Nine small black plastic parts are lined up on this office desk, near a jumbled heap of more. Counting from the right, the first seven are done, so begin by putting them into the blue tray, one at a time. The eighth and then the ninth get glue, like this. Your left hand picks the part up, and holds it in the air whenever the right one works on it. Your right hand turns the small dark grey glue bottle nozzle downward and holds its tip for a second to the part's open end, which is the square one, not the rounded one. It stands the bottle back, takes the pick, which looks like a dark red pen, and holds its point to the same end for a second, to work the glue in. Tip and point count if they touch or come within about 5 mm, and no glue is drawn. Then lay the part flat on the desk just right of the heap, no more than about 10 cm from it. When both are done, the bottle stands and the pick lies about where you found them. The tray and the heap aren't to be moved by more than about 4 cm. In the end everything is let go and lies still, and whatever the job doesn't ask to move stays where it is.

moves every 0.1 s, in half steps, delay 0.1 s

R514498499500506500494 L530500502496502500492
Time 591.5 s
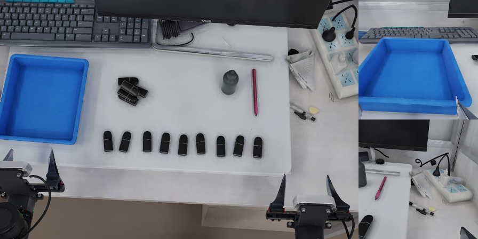C570 R571751311505508600599490496088 L420761325502516599600497498088

R526498500500512500494 L561500505492504501492
R530498500500514500500 L561492507494500500495
R532494497500514500492 L555476510500494500492
R534490495500516500492 L561476511500494498493
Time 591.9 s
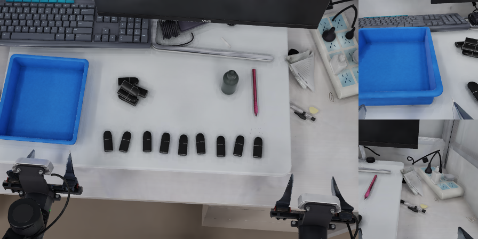C570 R576752311512510599599489489082 L431764324508525597600500492079

R530490496500514500495 L559478509500496496495
R532494495500514498492 L559478511498496494491
R536494495500516498493 L565480511496498496492
R532492495502514500500 L567482511496498496500
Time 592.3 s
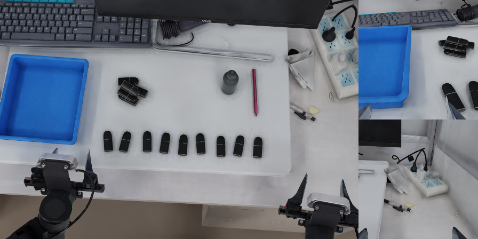C570 R582752310522511597597489479072 L444763325508530595600502491068

R530490494502514500493 L567486509496498496494
R531486491502516500493 L569488508496498496494
R529488492502514498495 L565488507496498496500
R533492489502516498492 L567490505494498497495
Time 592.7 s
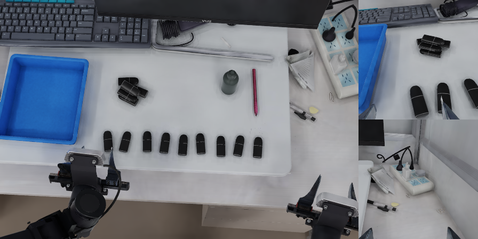C570 R588751309531511595595489470064 L457763326510535593599502489061

R533492489500516500493 L570494502492500499500
R529492490500514500500 L566498501492500499500
R518492495500508500500 L564498499492500501500
R506494498 L568498498492500501500
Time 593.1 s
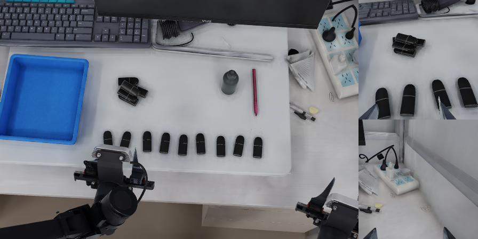C570 R594751307540511591592488461058 L471763326512540591599501486056

R498494500 L564498499492500501500
R498494500 L564498499492498501493
R500494500 L568498498492500503493
R502494500 L564498499492500503500
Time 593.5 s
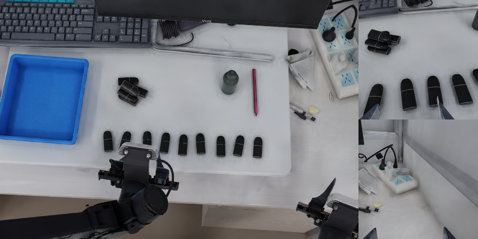C570 R594751307540511591592488462058 L485764325513546588599501484052

R502494500 L564500499492500503500
R502492500 L568500496492502501500
R502492500 L566500495492502501500
R502492500 L568500496490502501494
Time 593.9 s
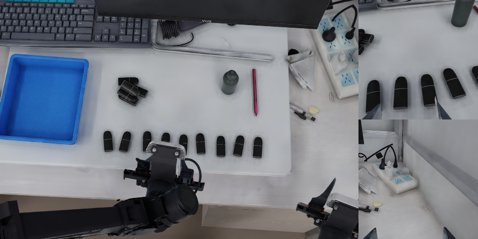C570 R594751307540512591592488462058 L498765325514551585598502483050

R502492500 L572502496490502501494
R502492500 L566502497490504501500
R502490500 L566502495490504503500
R502492498 L572500496490502503500
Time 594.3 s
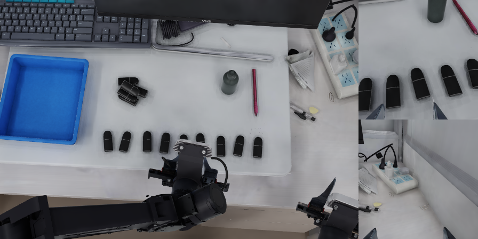C570 R594751307540512591592488461058 L511766324516556581598501480044

R502494498 L568500494490502503500
L566502495490504503493
L568500496490504503493
L566500495490504503500
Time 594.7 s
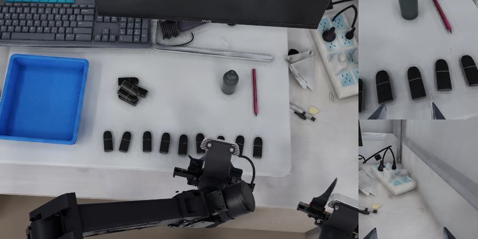C570 R594750307541511591591488461058 L525767324517561577597501478040

L560500493490502503500
L554500496490502503500
L546500496492502503500
L536498495494502502500
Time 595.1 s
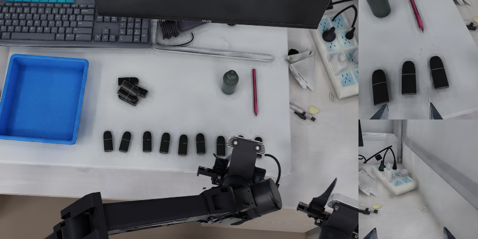C570 R594750307540511591591488461058 L537768323518566573597501476038

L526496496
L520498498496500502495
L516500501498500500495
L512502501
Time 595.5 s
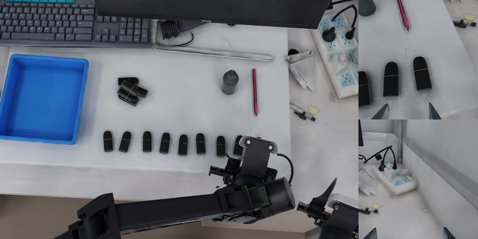C570 R594750307540511591591488461058 L543769322518568571597501475035

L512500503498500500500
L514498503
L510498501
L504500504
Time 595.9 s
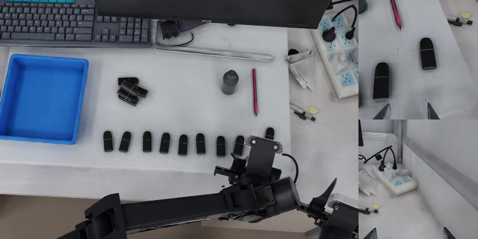C570 R594750307540511591591488461058 L546770322518569570597501474033

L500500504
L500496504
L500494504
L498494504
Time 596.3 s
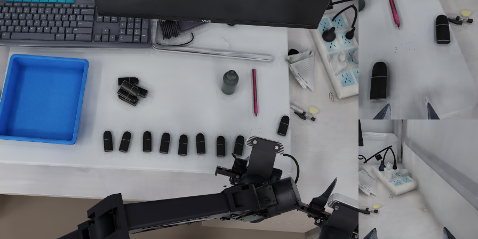C570 R594750307540511591591488461058 L546771322518570570597501474033

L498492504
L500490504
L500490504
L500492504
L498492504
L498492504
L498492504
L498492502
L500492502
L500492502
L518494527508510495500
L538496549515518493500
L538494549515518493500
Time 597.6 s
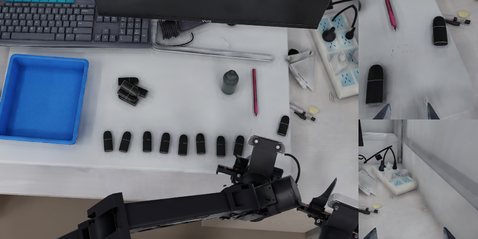C570 R594750307540511591591488461058 L548772325521568570596500471033

L536492545515518493500
L535496535514518495500
L535496533514516495500
L527494532512512495500
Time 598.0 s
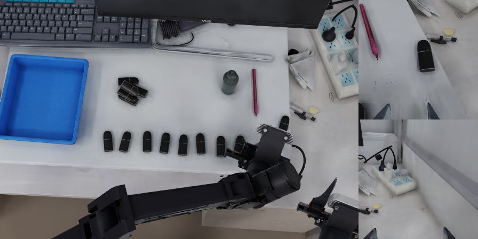C570 R594750307540511591591488461058 L554773333531561573592499461033

L520492522510510495500
L516492519508508495500
L515492517506508498500
L513492517506506498500
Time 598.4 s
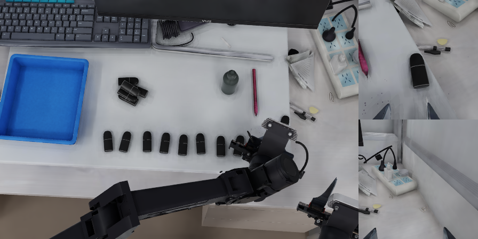C570 R594750307540511591591488461058 L558774337537557573590499455033

L513492517506506498500
L515488517506506496500
L515486517505506494500
L511486511506504496500
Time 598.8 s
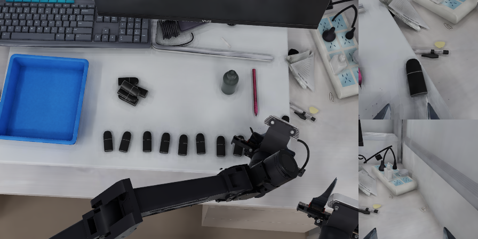C570 R594750307540511591591488461058 L559775339540556573588500452033

L509486507
L504490504
L502490504
L502486504
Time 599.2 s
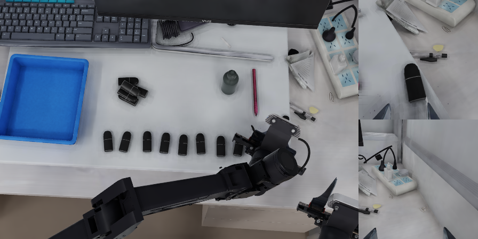C570 R594750307540511591591488461058 L560775340541554573587500451033

L504486502
L502488502
L502488502
L502486504
L502486504
L502488502
L502488502
L502486502
L502486504
L514500521
L525514540
L528526550502498500504
L524528550
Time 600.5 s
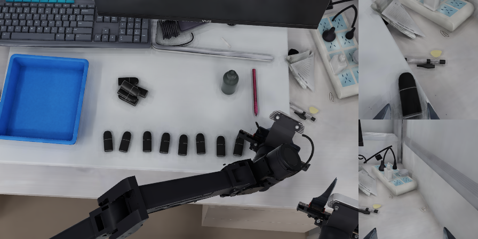C570 R594750307540511591591488461058 L564777344542553574587499451034

L515516531
L509508513
L504494506
L502490504
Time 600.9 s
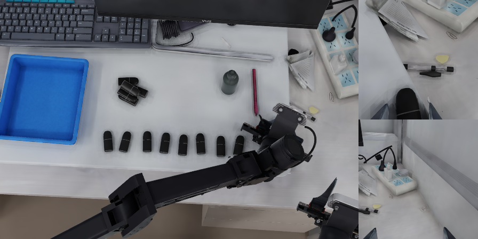C570 R594750307540511591591488461058 L566782350541553574588500452037

L500492502
L500492502
L500492502
L500492502
L500492502
L500492502500502500473
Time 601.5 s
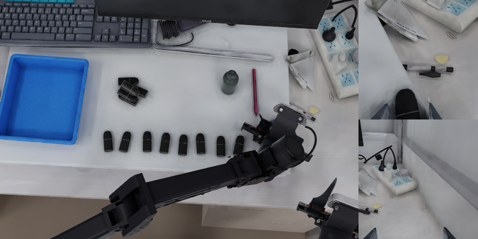C570 R594750307540511591591488461058 L566782350541553574588500452037

L500492502500502500473
L500492502500500500483
L500492502500500498490
L500492502500500498490
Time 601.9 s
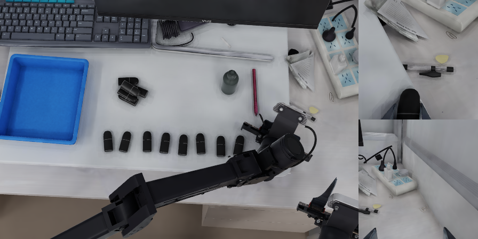C570 R594750307540511591591488461058 L566782350541554574587500451020

L502492502500500498490
L470454502500498498490
L438416503498496500490
L452422508
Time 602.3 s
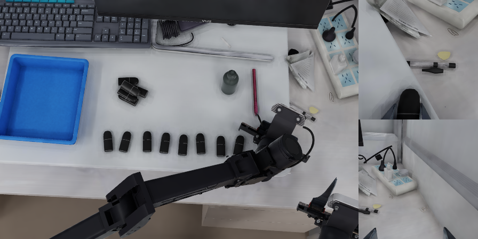C570 R594750307540511591591488461058 L563780349540556573587502451020

L483444509503496494490
L498486500
hold
L500492500
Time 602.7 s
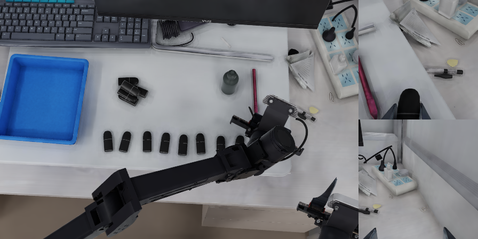C570 R594750307540511591591488461058 L559772350539555574588501453020

L500492500
L500490502
L500490502
L500490502
L500490502
L500490502
L500490502
L500490502
L472480502500496498490
L444472503498494498490
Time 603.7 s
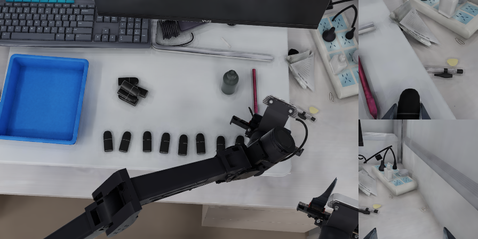C570 R594750307540511591591488461058 L558772350539555574588501453020

L434464507498492496490
L435460511500492494490
L430468508500494498490
L434474505498496500490
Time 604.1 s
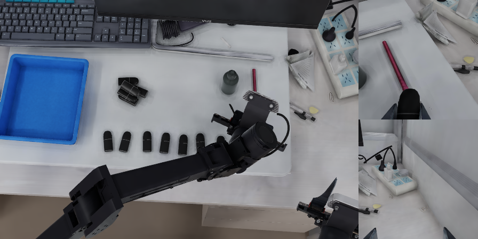C570 R594750307540511591591488461058 L546767351536556575590500457020

L434474505498496498490
L430476506498496498490
L434482503498496498490
L432488506498496498490
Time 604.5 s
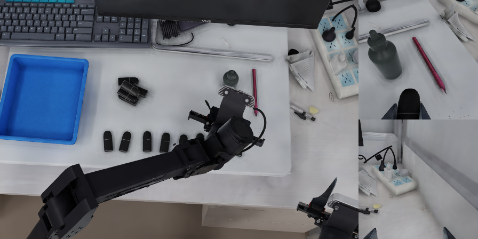C570 R594750307540511591591488461058 L532763351532557576592500460020

L430496504496496498490
L432498504496496500490
L432498504498496500490
L430500504498496500490
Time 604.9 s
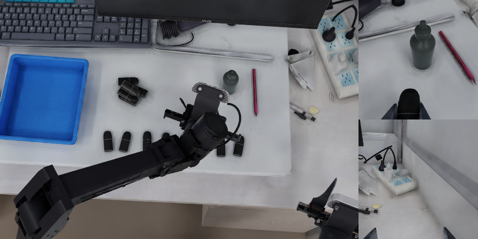C570 R594750307540511591591488461058 L518762352529558576593500464020

L434500505498496500490
L434500505498496500490
L430500504496496500490
L434502503
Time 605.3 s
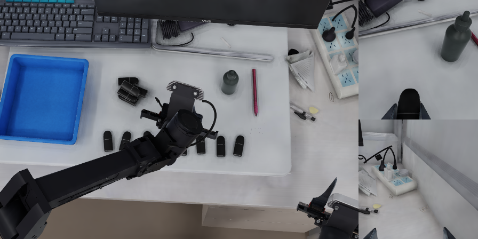C570 R594750307540511591591488461058 L505762353525559576595499469020

L432502504498496500490
L430504502496498500490
L434502503496498500490
L434502503498498500490
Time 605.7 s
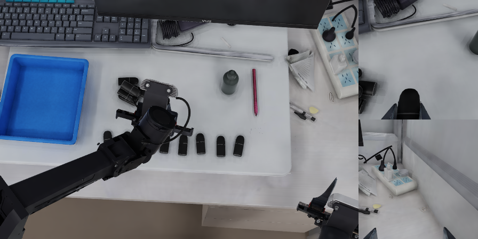C570 R594750307540511591591488461058 L491762354522561576596499473020

L432504502498498500490
L434504501496496500490
L434502503496496500490
L432506502496498502490
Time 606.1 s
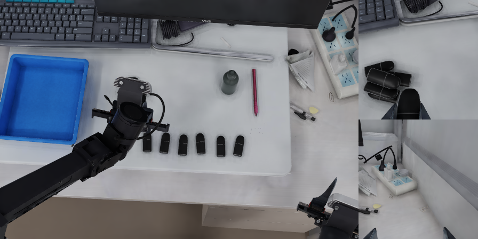C570 R594750307540511591591488461058 L477762354519562576597498477020

L434508499496498502490
L434508499496498502490
L430506502496498502490
L434506501
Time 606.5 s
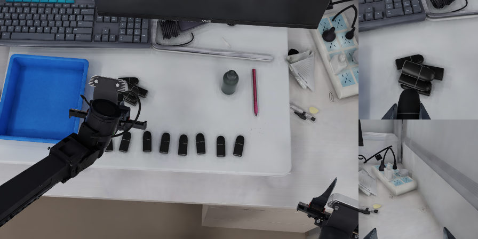C570 R594750307540511591591488461058 L464762355516563576598499481020

L434508501494498502490
L432510500494498502490
L434510499494498502490
L434510497494500502490
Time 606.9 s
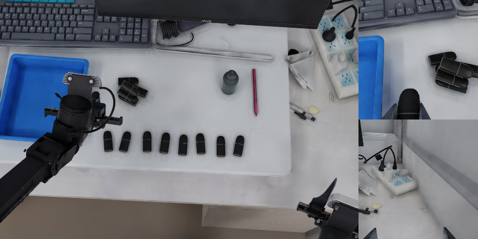C570 R594750307540511591591488461058 L450762356512564576599499485020

L432508500494500502490
L436508499494498502490
L436510499
L432510498494500500490
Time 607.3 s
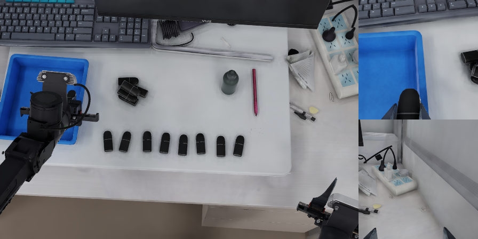C570 R594750307540511591591488461058 L436763357508565575599500489020

L436510499494498500490
L442516501
L446524504496500500490
L466522505
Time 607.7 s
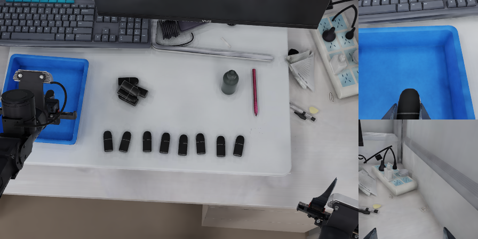C570 R594750307540511591591488461058 L423764357505567574600500493020

L489530509498504500504
L499538514
L499542514
L499528510
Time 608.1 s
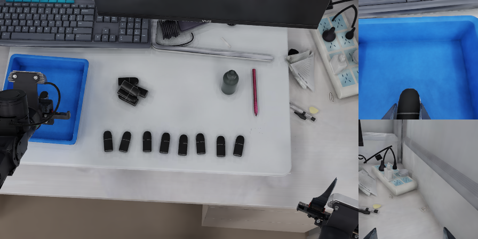C570 R594750307540511591591488461058 L420770358504568573600501493020

L503522510502502498506
L503522508
L504522506
L504518506
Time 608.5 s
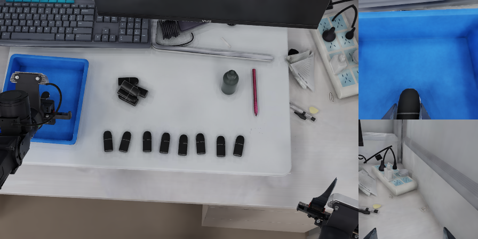C570 R594750307540511591591488461058 L419774360504568574600501493020

L502516506
L502518506
L504520506
L504516502
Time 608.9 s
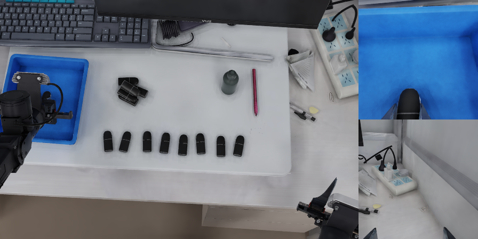C570 R594750307540511591591488461058 L419776361504567574600501493020

L504508500498502498514
L504504500498502498509
L504504500498502498505
L504504500
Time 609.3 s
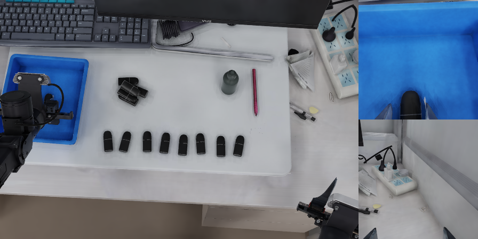C570 R594750307540511591591488461058 L419777361505567574600501493030

L504504500
L504504500
hold
hold
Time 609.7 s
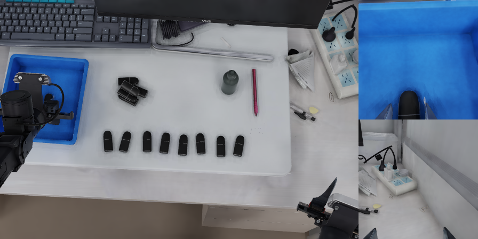C570 R594750307540511591591488461058 L420778361505568573600500493030

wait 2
L506456479
L511410461
L549398458500502500500
L581422459494502500500
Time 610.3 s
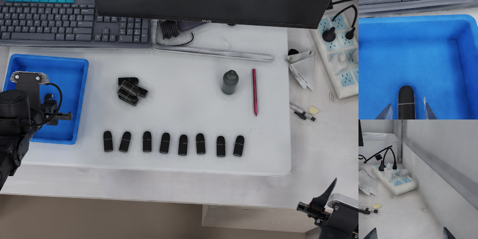C570 R594750307540511591591488461058 L422767358507567574600500491030

L589468463490502501500
L572490470492498501500
L554502477494496502500
L559500481
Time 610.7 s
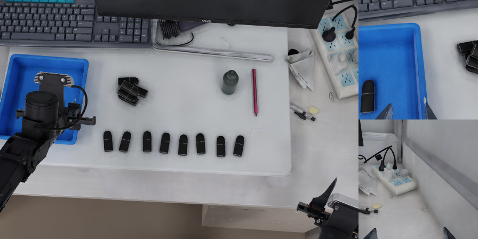C570 R594750307540511591591488461058 L439760352510570571599499487030

L563502483496498502500
L559504485
L559506485
L563506483498496502500
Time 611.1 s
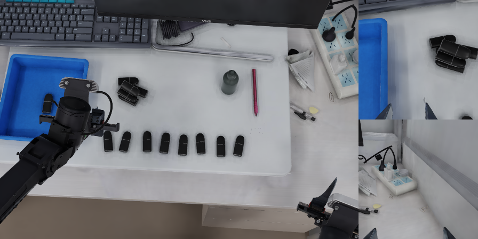C570 R594750307540511591591488461058 L452760349510571569599500486030

L559504485498498500500
L557504485498498500500
L561504485498498502500
L561504483496498502500
